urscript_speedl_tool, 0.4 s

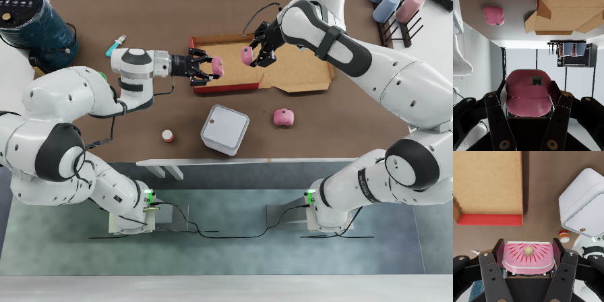R 85 857 580, -55 83 -5, 10 0 -100, 64. L -37 908 564, 96 26 8, -8 0 100, 64. Camera 1131, 0 96 27, 100 0 0

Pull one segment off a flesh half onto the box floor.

speedl(in_tool([0.002, 0.001, -0.002, -0.01, 0.00, 0.00]), a=5) # right
rq_move(186) # right
speedl(in_tool([-0.001, -0.006, -0.069, 0.01, 0.06, 0.01]), a=5) # left
rq_move(186) # left
